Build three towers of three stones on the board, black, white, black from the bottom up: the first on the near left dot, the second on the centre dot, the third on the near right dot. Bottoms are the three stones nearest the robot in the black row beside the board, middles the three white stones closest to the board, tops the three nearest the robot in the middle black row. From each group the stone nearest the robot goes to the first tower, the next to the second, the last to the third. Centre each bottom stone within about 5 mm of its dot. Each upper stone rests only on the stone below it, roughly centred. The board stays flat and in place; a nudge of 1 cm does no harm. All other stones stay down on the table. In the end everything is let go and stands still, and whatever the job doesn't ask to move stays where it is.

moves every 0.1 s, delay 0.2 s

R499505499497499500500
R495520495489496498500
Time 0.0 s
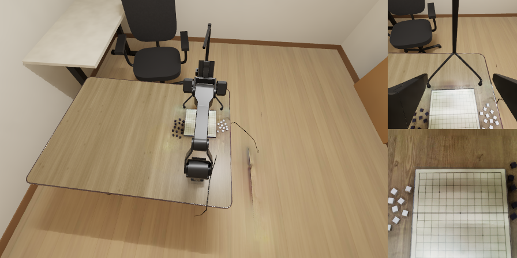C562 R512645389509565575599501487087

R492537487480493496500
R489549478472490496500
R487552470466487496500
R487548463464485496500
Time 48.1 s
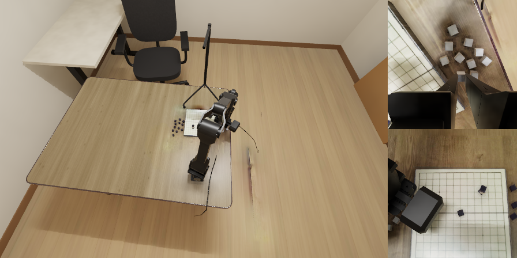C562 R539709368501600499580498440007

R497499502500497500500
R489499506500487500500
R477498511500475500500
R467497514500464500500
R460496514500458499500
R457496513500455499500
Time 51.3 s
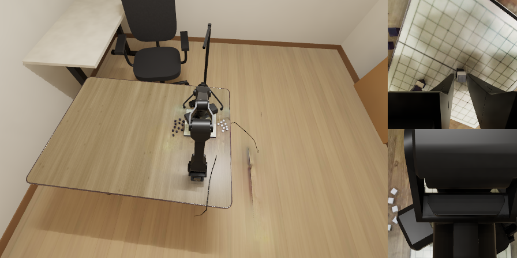C562 R509708377502600500591499541017

R500493500
R500487499
R500484500
R500488500
R500494500
hold
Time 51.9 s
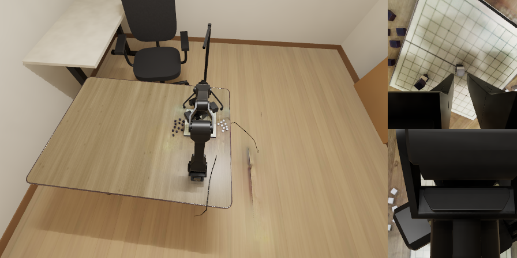C562 R509703377502600500591499541017

hold
hold
R497500500500497500500
R490502499500490499500
R479504497500479499500
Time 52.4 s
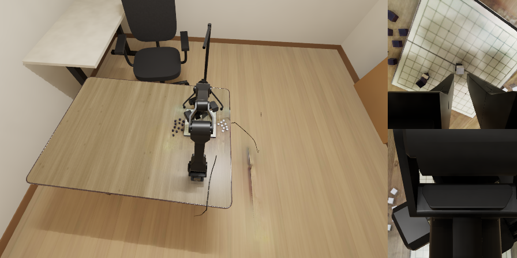C562 R509702377502600500591498541017

R470506494500470500500
R464507492500463500500
R461508489500458499500
R459508486501455499500
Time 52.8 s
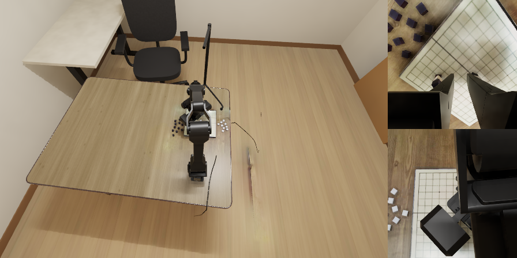C562 R500704375501600501573499568017

R460508483501455499500
R462508481500457499500
R467507482500460499500
R473506483500465500500
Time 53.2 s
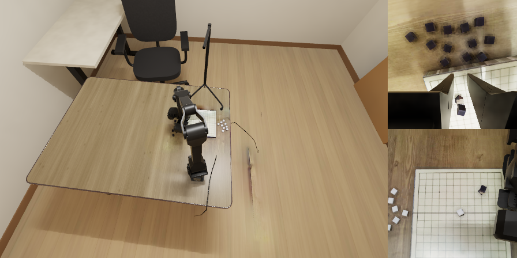C562 R483707368501600502521498598017

R480505486501474500500
R488503491500485500500
R495501496500494500500
hold
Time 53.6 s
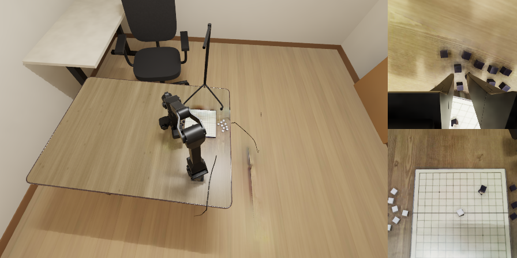C562 R473709362500600502478498598017

hold
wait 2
R500502501
R500503500
R500505500
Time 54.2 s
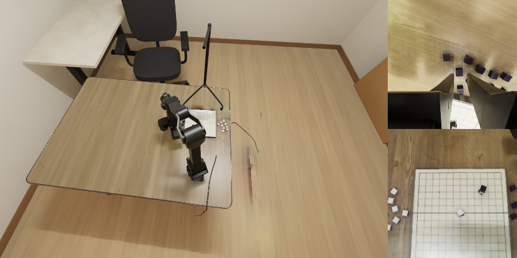C562 R473709361500600502475498597017

R500505500
R500505500
R500505500
R500505500
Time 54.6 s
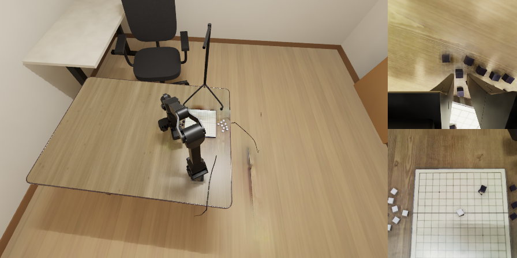C562 R473711361500600502475498597017

R500505500
R500505500
R500505500
R500505500
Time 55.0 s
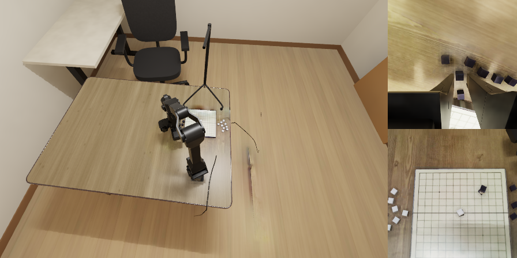C562 R473712361500600502475498597017

R499503500
hold
hold
hold
